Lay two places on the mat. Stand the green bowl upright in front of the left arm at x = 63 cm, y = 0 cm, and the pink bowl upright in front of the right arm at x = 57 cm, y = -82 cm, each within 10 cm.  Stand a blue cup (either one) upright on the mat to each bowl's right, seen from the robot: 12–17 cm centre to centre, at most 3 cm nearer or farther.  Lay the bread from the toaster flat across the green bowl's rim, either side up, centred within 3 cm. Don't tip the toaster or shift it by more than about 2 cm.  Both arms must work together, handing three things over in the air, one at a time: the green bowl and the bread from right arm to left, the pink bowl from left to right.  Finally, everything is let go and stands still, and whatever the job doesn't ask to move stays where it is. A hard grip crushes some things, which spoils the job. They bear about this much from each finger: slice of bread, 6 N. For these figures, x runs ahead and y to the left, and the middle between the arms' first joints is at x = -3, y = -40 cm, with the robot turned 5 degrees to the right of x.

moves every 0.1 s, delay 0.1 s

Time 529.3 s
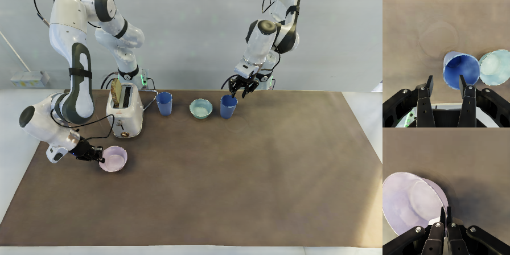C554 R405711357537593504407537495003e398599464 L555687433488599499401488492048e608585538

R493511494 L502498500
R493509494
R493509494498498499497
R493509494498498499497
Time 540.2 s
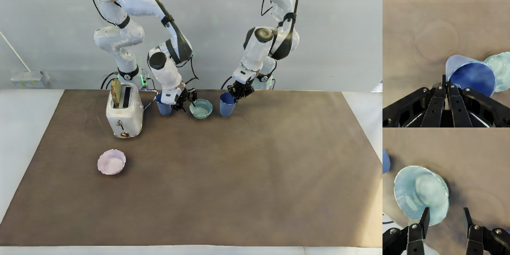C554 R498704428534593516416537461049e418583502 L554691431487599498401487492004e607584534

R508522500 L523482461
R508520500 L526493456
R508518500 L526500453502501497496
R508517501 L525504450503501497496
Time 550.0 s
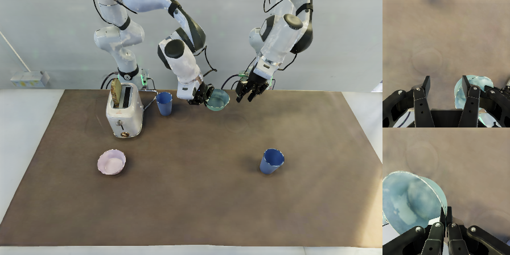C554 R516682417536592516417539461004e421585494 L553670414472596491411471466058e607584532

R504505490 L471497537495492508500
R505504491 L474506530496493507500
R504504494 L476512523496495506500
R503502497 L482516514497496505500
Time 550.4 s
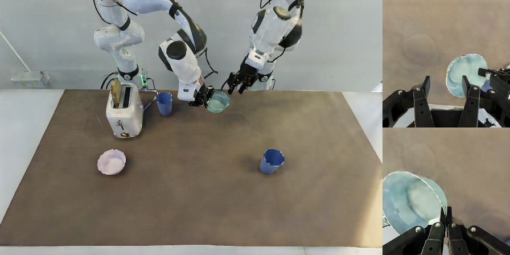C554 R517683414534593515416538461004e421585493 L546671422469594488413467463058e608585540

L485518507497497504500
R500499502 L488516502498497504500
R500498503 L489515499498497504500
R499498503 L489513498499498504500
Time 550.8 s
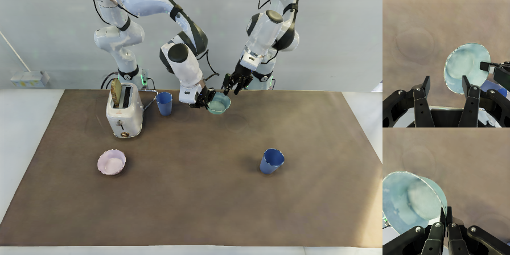C554 R518684413534593516416538462004e422586491 L543676425469594486414466462058e608586541

R498498502 L489513497499498504500
R498498501 L489511496499498504500
R497498501 L490510496499498504500
R497498501 L490510496499498503500
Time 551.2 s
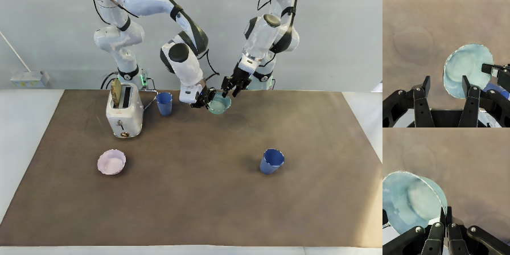C554 R518684414534593516416538462004e422586491 L542680425469594486414465462058e607585539

R497498501 L490509497499499503500
R497498501 L490509497499499503500
R497499501 L491509497499498504500
R497500501 L492507497499498504500
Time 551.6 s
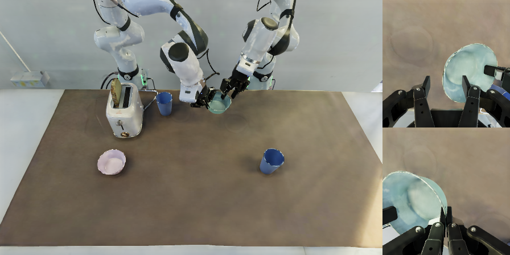C554 R518684414534593516416538461004e422586491 L541682424469594486414466462058e607585537

R497501501 L493505497499498504500
R497502501 L493503498498499504500
R498502501 L494501498498499504500
R498501500 L494501499498499503500
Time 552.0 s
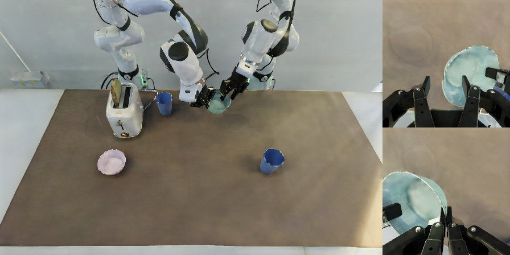C554 R517684414534593516416537461004e422586491 L540683424469594486414465461058e606584536

L495501499498499503500
L496501499
L498501499
hold
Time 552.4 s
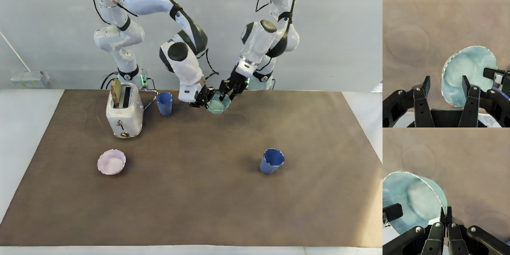C554 R517684414534593516416537462004e422586492 L539683424467593484416463461058e606585536

hold
hold
hold
L500499500500500500460
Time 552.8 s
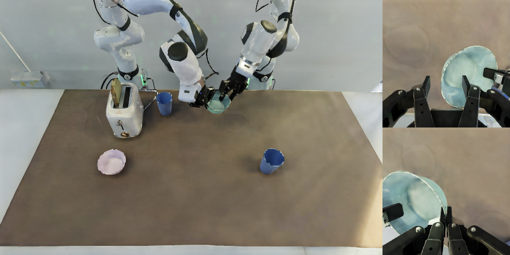C554 R517684414534593516416537462004e422586492 L539683424466593484416463461058e606585536

L500499500500500500460
L500499500500500500460
L500499500500500500460
L500499500500500500475
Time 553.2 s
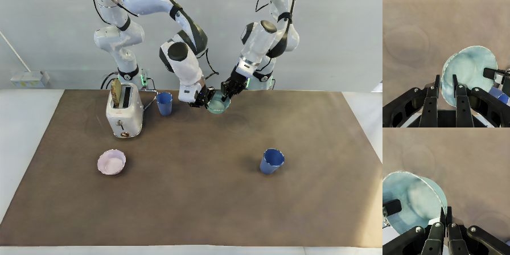C554 R517684414534593516415537462004e421586492 L539684424466593484416463461016e606585536

L500499500500500500484
R504500502 L498496500500500500495
R504500502 L498497500500500500495
R504500502 L498497500500500500495
R504500502 L498497500
R504500502 L498497500
R504500502 L498497500
R504500502 L498497500
R504500502 L498497500
R504500502 L498497500
R504500502 L498497500
R504500502 L498497500
R504500502 L498497500
R504500502 L498497500
R504500502 L498497500
R504500502 L498497500
R504500502 L498497500
R504500502 L498497500
R504500502 L498497500
R504500502 L498497500
R504500502 L498497500
R504500502500499499540 L498497500
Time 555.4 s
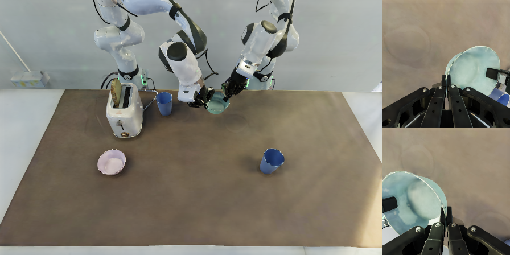C554 R516684413534593515415537462004e421586492 L539684424466593484416463461004e606585536

R504499502500499499540 L498497500
R502493500500499499540 L498497500
R497487497500500499531
R488476492500501499518 L514506502
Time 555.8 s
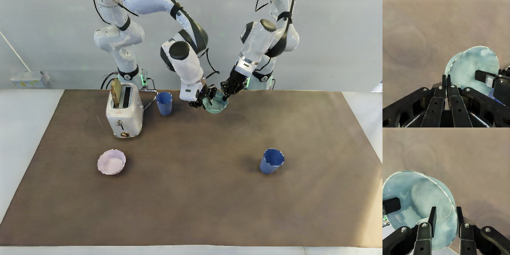C554 R518683415534593516416537460043e421585493 L537682423466592483416462462004e606585536

R482467489501501500505 L525507501502500500496
R473463490 L539509499501502500496
R466462491501502501500 L550510498500503499496
R459469494501504502500 L556510499500504499496
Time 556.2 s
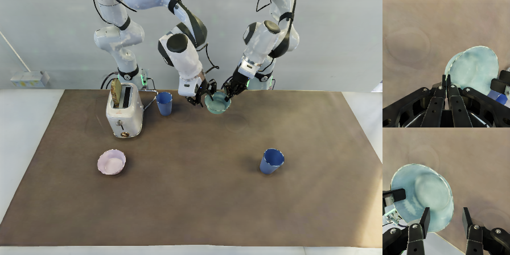C554 R515674414534593515416537460048e420584496 L543683422465592485416462462004e607585536

R455475498501504503500 L558510500499504499496
R451483502501505504500 L558509500499504498496
R448488504500505505500 L558509500499504498496
R445492506500506506500 L558509499499504498496
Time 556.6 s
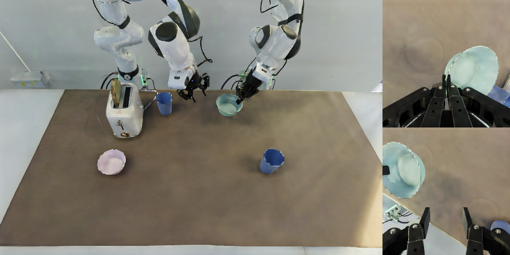C554 R507668413532594513414535463048e417583501 L555685421463592487415461464004e609585537

R444492507500506506500 L559510498499504497496
R443492507499506507500 L559511497499504497496
R442492507499506507500 L558511496499505497496
R441492506499505507500 L556512495500505497496
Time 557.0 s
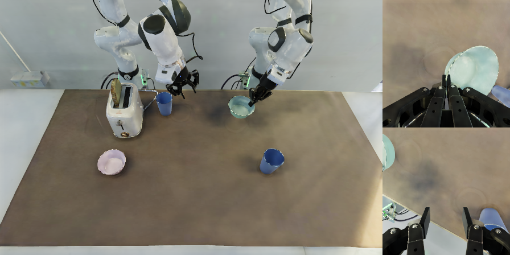C554 R494665415529595511411531467048e413581510 L571686418462592487414460468004e611585537

R441492506499506507500 L556513493500505497496
R441492506499506507500 L554514490500505497496
R441492507499505508500 L554515486501505497496
R442492507499505508500 L553516482502506497496
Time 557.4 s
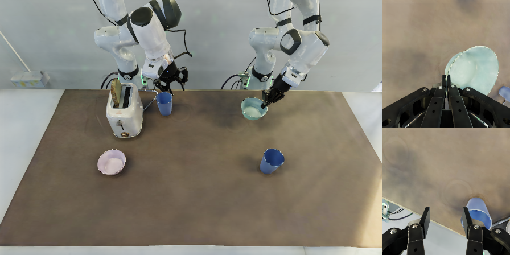C554 R482662417525596509408527471048e411581517 L585688416462591486413459471004e611584535

R442492508499505508500 L552516478502506497496
R443491508499506507500 L551516474502506497496
R443491508499506507500 L550517471502506496496
R442491508499506507500 L549517469503507496496
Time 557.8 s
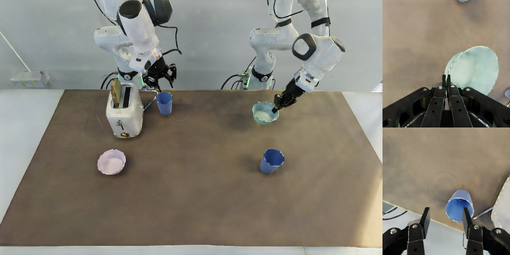C554 R470660419521598507406522474048e408581524 L597689410461591487412459475004e612583527

R442491509499506507500 L548517468503507496496
R443491509499506507500 L546517466503507497496
R443491509499506507500 L545518464503507497496
R443491510499506507500 L541518461503507497496
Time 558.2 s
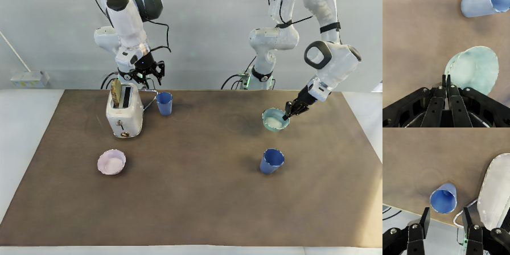C554 R459658420517598505404518478048e407582530 L606691402461592489411460479004e613582517

R443491510499506507500 L538518459503507497496
R444491510499505507500 L535518457503506498496
R444491511499505507500 L533518455502506499496
R444491511499505506500 L532518454502505499496
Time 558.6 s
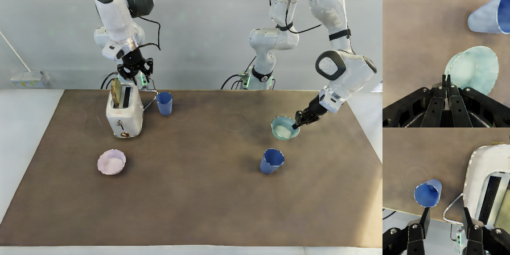C554 R446655422512599503402512483048e406583536 L615693391463592492409462483004e613583502

R444491511499505506500 L530518454502505500496
R446491511499504506500 L529518454502505500496
R448491512500504506500 L529518453501505501496
R452492511500503506500 L529518454501504501496
